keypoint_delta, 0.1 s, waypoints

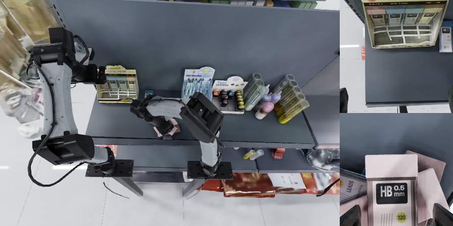R 2 797 391, 35 91 22, 56 -1 -83, 70. L -294 544 461, 2 89 45, 100 -2 0, 98. Camera 844, 2 87 50, 100 -3 0

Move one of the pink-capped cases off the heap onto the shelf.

R498502502493501502498502494 L500500500
